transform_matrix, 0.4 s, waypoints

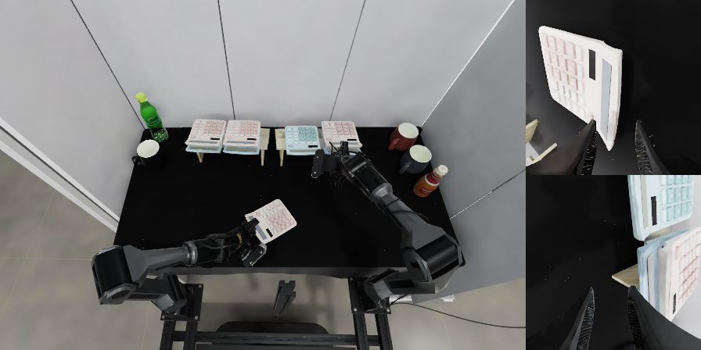R 366 -202 186, 56 0 -83, 82 -16 55, 26. L 185 82 64, 46 -32 -83, -48 69 -54, 30. Camera -128 41 985, 50 -1 -87, -3 -100 -1
right matrix: 0.131 0.816 0.563 0.366 0.987 -0.161 0.005 -0.202 0.095 0.555 -0.827 0.186; gripper: 0.026
left matrix: -0.745 -0.484 0.460 0.185 -0.647 0.690 -0.323 0.082 -0.161 -0.538 -0.827 0.064; gripper: 0.030

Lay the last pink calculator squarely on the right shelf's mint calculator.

right matrix: 0.131 0.816 0.563 0.366 0.987 -0.161 0.005 -0.202 0.095 0.555 -0.826 0.186; gripper: 0.027
left matrix: -0.785 -0.416 0.458 0.173 -0.598 0.700 -0.390 0.078 -0.158 -0.580 -0.799 0.071
